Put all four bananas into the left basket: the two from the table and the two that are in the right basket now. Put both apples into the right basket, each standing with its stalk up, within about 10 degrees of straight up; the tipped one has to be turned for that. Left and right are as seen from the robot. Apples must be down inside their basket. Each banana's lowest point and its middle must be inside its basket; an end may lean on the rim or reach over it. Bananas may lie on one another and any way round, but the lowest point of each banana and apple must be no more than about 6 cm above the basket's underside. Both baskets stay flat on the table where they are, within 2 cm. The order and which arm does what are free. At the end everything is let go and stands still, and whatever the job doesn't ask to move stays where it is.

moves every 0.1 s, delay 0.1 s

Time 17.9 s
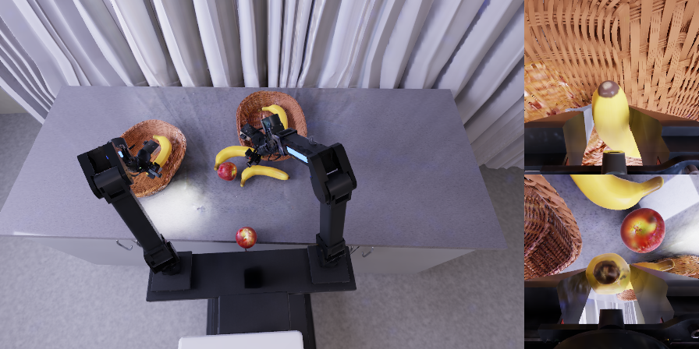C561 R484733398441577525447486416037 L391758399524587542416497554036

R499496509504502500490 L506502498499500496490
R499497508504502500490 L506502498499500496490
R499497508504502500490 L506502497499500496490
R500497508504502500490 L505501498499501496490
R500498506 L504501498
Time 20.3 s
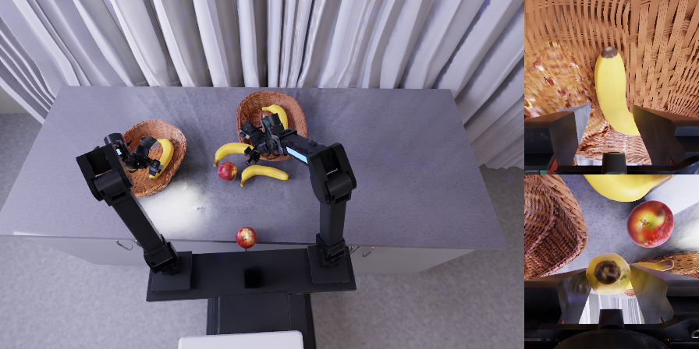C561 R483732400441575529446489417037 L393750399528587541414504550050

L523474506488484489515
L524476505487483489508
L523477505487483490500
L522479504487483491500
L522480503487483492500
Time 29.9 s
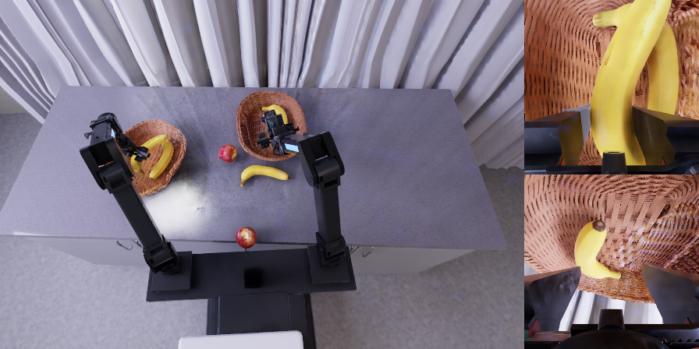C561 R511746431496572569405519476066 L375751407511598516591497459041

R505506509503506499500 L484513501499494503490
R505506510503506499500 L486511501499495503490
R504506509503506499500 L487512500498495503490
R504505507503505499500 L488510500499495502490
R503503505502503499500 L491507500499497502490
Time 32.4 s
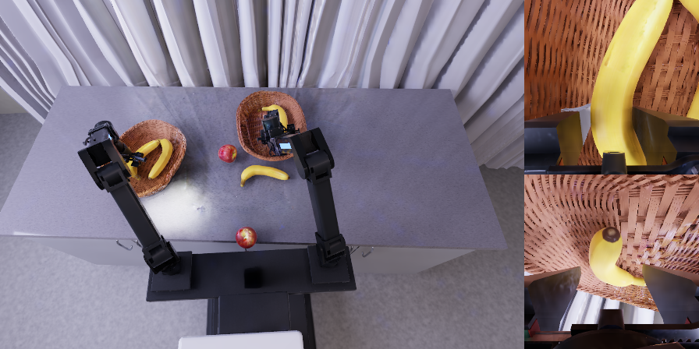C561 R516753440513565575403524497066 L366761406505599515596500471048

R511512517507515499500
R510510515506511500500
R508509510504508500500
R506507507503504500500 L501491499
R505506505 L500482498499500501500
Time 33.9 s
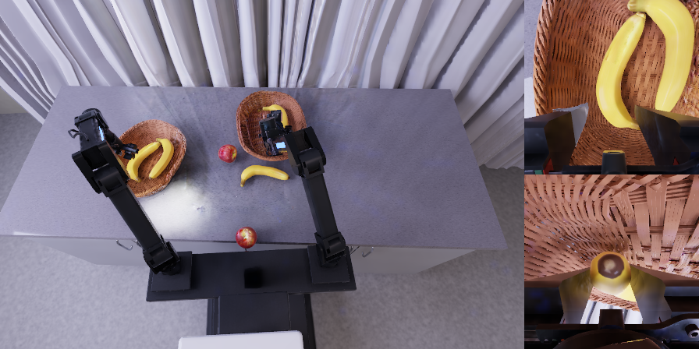C561 R520758446527559576404525515035 L367741402504599515596500472056

R495483496
R497485497
R498486498
R499487498
R498488498
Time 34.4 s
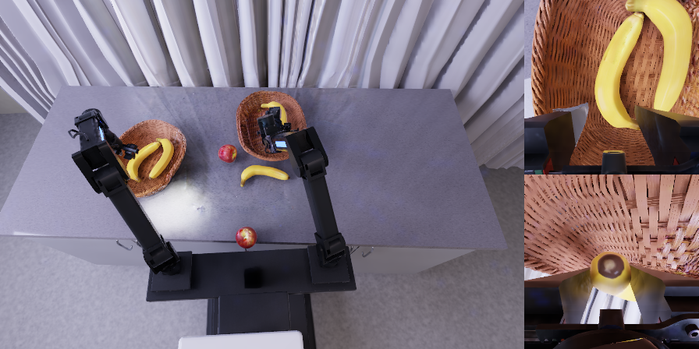C561 R519752445527559576404525515035 L367741402505599515596500471056

R498488498
R497488498
R498490499
R499493500
R500495500
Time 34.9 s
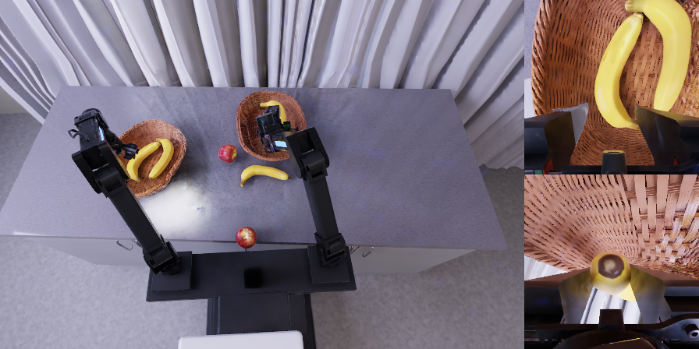C561 R518749444527559576404525514035 L367740402505599515596500471056

R500495501
R500494501
R499495501
R499497500
hold
hold
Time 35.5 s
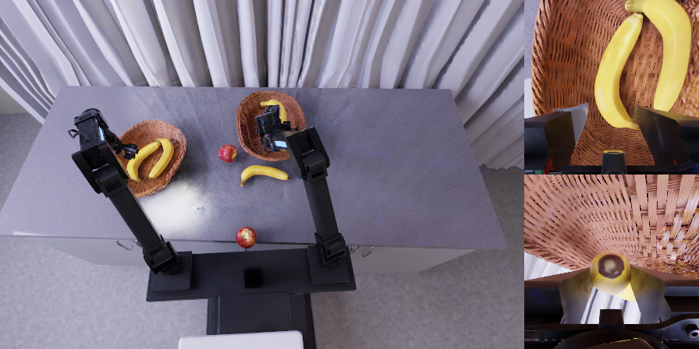C561 R518748444528558576404525516035 L367740402505599515596500471056

hold
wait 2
R498496498499498500490 L507498500501507502510
R495491496499495500490 L513496500502515503510
R493489495499493500490 L516494502503520504505
R492491494498492501490 L517495503504522504500
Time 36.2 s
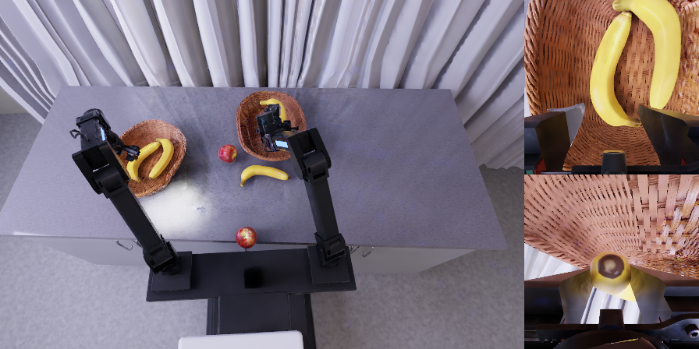C561 R517745443526558577404525513035 L370739401505599515592502460065

R491493493498490501490 L517495502504522504500
R490493493498489500490 L516495502505521505500
R490494493498488500490 L516495502505521505500
R490493493498488500490 L517495503505521505500
R490494493498487501490 L517496502504521504500
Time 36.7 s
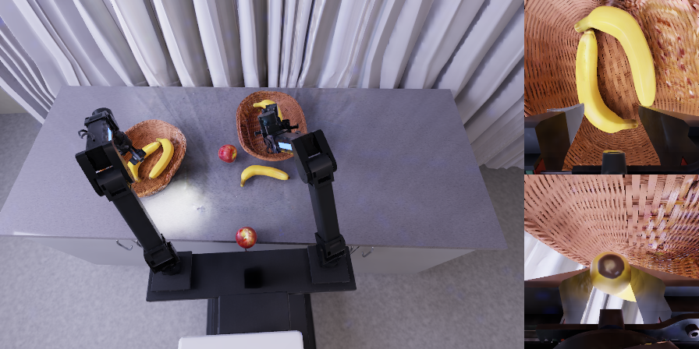C561 R514741439514560579403524499035 L379737401505598519573509433065

R491495494498487501490 L517495502504522504500
R490496493499487500490 L516495501505522505500
R491495493499488500490 L516495502505521505500
R490496493499488500490 L516495503506521505500
R490496493499487501490 L516496502506521505500
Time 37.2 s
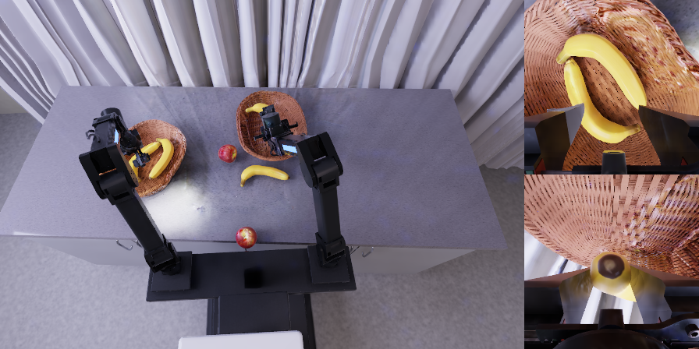C561 R510739435500562578405523481035 L387735400506597522546517413065

R490497492499487501490 L516495502506521505500
R489496492500487501490 L516495502506521505500
R490496493500488500490 L516495502506521505500
R490497493499487500490 L516495502506521505500
R490497492499487501490 L517495502506522506500
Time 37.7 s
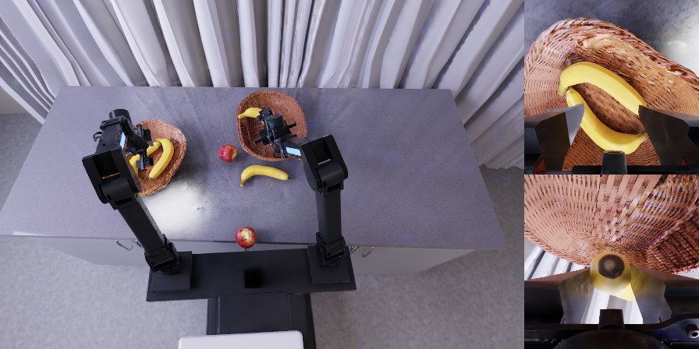C561 R506737431485563576409522464035 L395734399508596526515525404065

R490497491499487501490 L517495502506522506500
R489498490500487501490 L517494503507521505500
R489498490500487501490 L516494503507521505500
R489498491500487501490 L516494503507521505500
R489497491500487501490 L517495503507521505500
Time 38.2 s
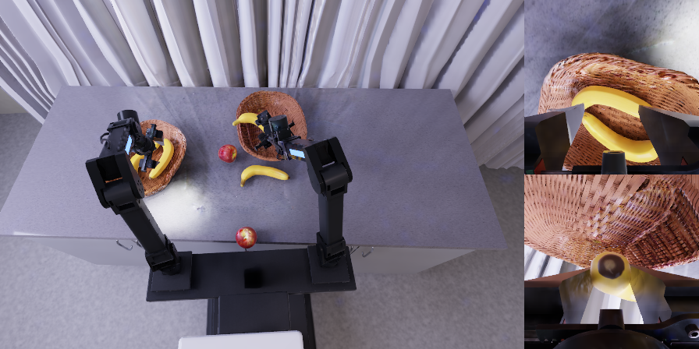C561 R503736426472564572417521449035 L404732399511595530481532407065

R490497490500487501490 L517494503508521505500
R490498490500487501490 L517494503508521505500
R489499489500487501490 L516494503508521505500
R489499488500486501490 L516494503508521505500
R488499488500486501490 L517493504509521505500
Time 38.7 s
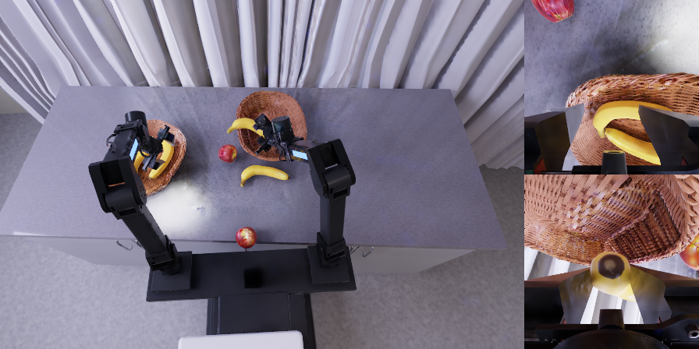C561 R499735422459563566427521435035 L412730398515593533451536421065

R489499489500487501490 L518493504509521505500
R489499488500487501490 L518493504509521505500
R489499487500486501490 L517494504509521505500
R489499487500486501490 L517493504509521505500
R489500487500486501490 L518493504510521505500
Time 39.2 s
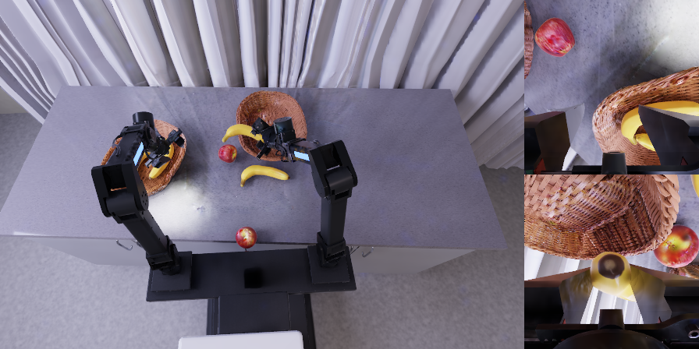C561 R495734417448562558440521423035 L420728397520591536426538445065

R489500486500487501490 L518493504510521505500
R489499486500487501490 L518493504510521505500
R489499486500486501490 L518493504510520505500
R489499486500486502490 L519493504510520504500
R489498486501486502490 L519494504510521504500
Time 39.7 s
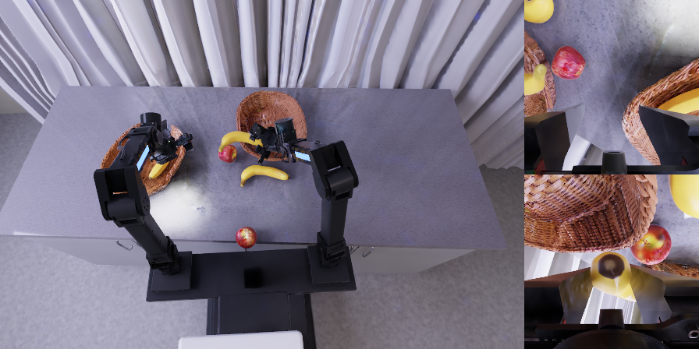C561 R491734412438562548454521414035 L428727396525589539410536475065

R490498486501486502490 L519494504510521504500
R490499485501486502490 L519494503510521505500
R490499485501487502490 L520493503511521504500
R489499485501487503490 L520493503511521504500
R489498485500486503490 L520494504510520504500
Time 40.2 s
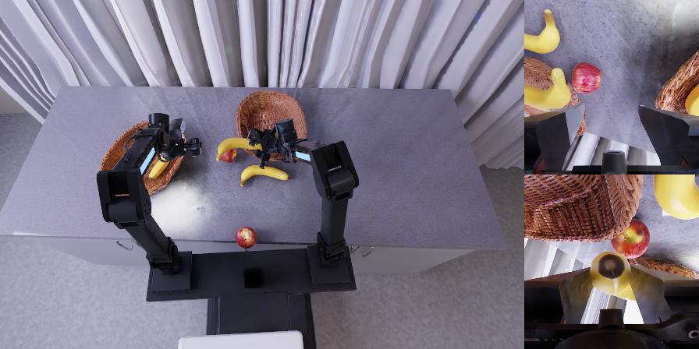C561 R488734407430560539469524408035 L436726396531587539405530509065

R492499489500490502490 L520494504510520504500
R496500493499494502490 L520494504511521504500
R498500496499497502490 L520494504511521504500
R497500496499497502490 L521495503511521503500
R497500496499497502490 L521495503511520503500
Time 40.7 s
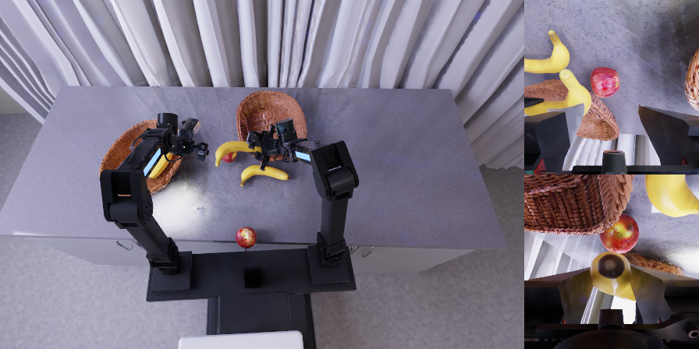C561 R486734405427559534476524406035 L444725396536585539411519541065

R497500496499497502490 L522496503511520503500
R498500497 L522496503511520503500
L520496503510518502500
L515497503508514501500
L513500504506510501500
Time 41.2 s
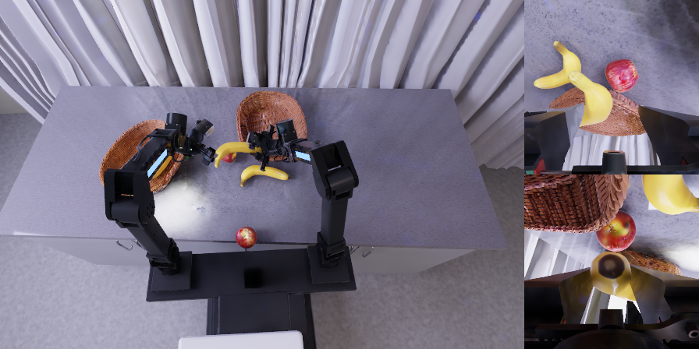C561 R485733404425558532478523405035 L452724396542583538426507567065

L512501505505508500500
L512501505504507500500
L511501505504507500500
L511500505505507499500
L511499506505506499500
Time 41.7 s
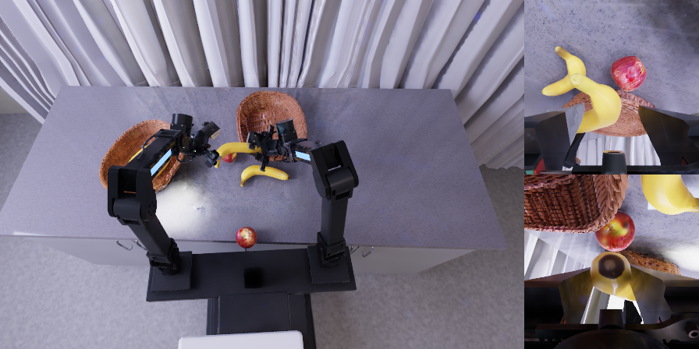C561 R485734403425558531478523405035 L455726396543583536433502575065

L509498505504504499500
L507498503502502498500
L504497504502501498500
L504497504
L504497504
L504497504
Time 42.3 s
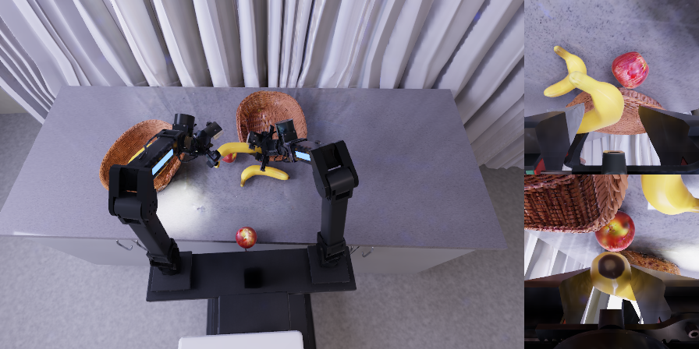C561 R485734403425558531478523405035 L457726396544582536436500577065

L503498503
L502498502
L501499501
hold
hold
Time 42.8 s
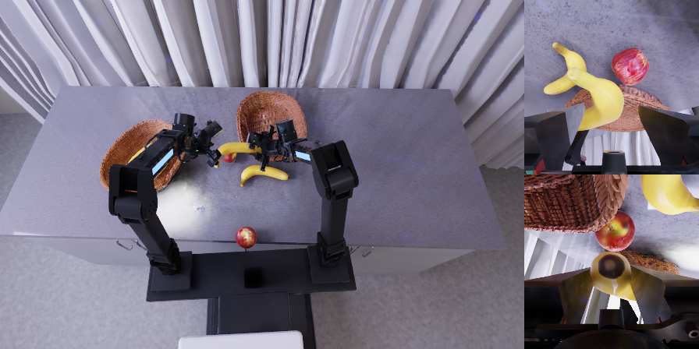C561 R485734403425558531478523405035 L457726397545581537437500577065

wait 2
L506507504
L512515508
L513518509
L510517509
L506514508
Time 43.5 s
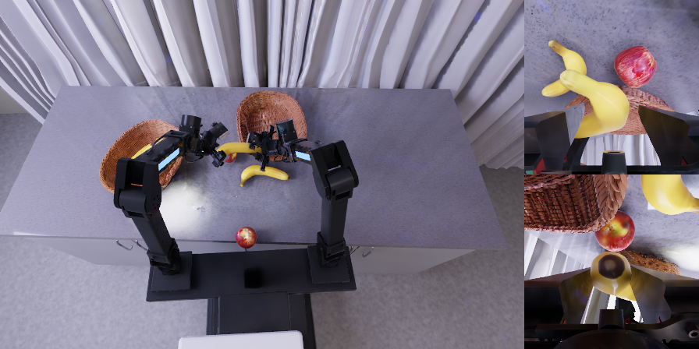C561 R485734403425558531478523405035 L462731399547581536438501578065

L505511506
L501507504500499501460
L499503502500499501460
L498501501501499501460
L498500502501499501460
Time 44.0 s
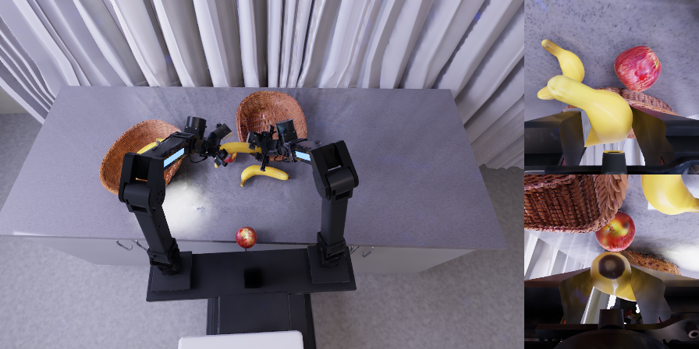C561 R485734404425558531478523405035 L464735401547581536438501578040

L497500502501499501461
L497500502501499501461
R500500500500500500522 L498500502
R500500500500500500522 L498500501
R500500500499500500518 L498500501
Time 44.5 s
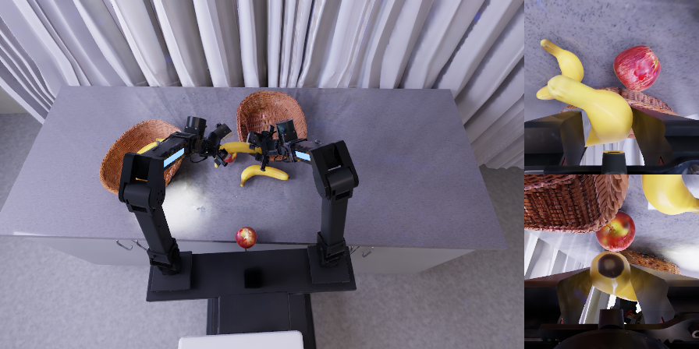C561 R485733404425558531479523405045 L463735402546581537437500578039

hold
L501500498
L501500498
hold
R509493497 L491494498499497500490
R518487493 L481489496499494500490
